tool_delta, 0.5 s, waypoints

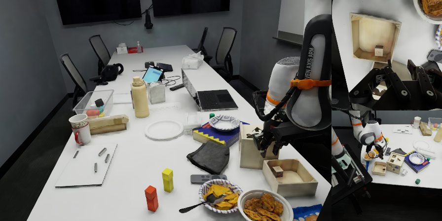R 324 496 654, -1 99 14, -99 1 -14, 43. Camera 625, -4 42 91, 100 8 0

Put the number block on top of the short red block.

R498453526501499507501
